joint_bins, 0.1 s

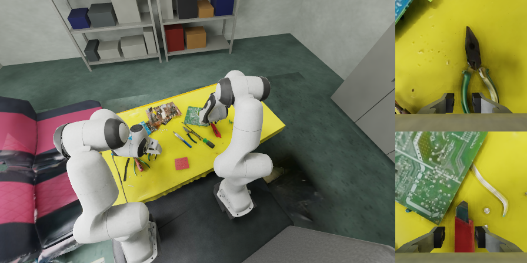R joints -22 28 8 -135 -9 162 42, 486 -394 38, -1 2 -100, -8 -100 -1, 43. L joints -12 28 -6 -140 11 167 48, 436 115 20, -2 0 -100, -53 -85 1, 26. Camera -220 34 1056, 54 -23 -81, -40 -92 0

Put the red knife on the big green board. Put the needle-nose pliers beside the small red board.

128 128 128 128 128 128 128 139 129 128 127 128 130 128 127 92
